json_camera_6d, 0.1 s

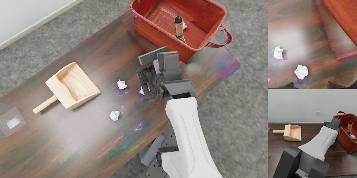R 82 -16 673, -20 -25 95, 92 -38 10, 72. Camera 757, 0 -25 -97
{"arm": {"position": [0.082, -0.016, 0.673], "rotation": [-0.336, -0.891, -0.306, 0.920, -0.380, 0.097], "gripper": 0.072}}

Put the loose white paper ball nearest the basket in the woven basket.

{"arm": {"position": [0.067, 0.000, 0.685], "rotation": [-0.301, -0.908, -0.293, 0.936, -0.340, 0.092], "gripper": 0.072}}
